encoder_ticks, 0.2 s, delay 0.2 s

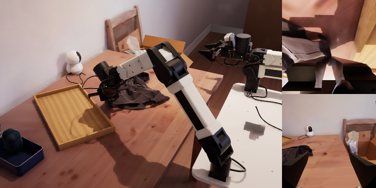R joints 0 3 0 0 1 2, 245 -304 164, 100 -2 -6, -2 -100 -4, 88. L joints -15 133 99 -17 18 21, 546 100 27, 47 -45 -76, 67 74 -2, 9. Camera -82 1022 717, 38 -77 -52, -89 -45 1
2047,2077,2051,2052,2060,2071,88,1876,3561,3175,1854,2251,2284,9

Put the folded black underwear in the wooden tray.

2047,2077,2051,2052,2060,2071,88,1909,3520,3312,1712,2202,2367,0
